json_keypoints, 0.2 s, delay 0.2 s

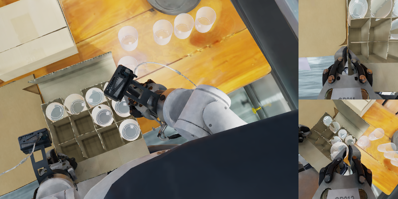R 297 85 166, 36 60 -72, 84 -54 -3, 4. L 171 271 72, 51 15 -85, 28 -96 0, 2. Camera 114 49 1115, 17 -1 -98, -8 -100 0
{"right": {"points": [254.2, 13.0, 252.4, 286.9, 91.4, 166.8, 307.1, 78.4, 166.0]}, "left": {"points": [109.5, 253.6, 173.7, 173.6, 260.6, 71.9, 167.6, 281.5, 71.9]}}

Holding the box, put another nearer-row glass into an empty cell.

{"right": {"points": [254.6, 21.4, 249.1, 286.1, 99.9, 163.3, 303.3, 89.7, 162.7]}, "left": {"points": [109.4, 253.4, 173.6, 173.3, 261.2, 71.8, 167.8, 280.5, 71.8]}}
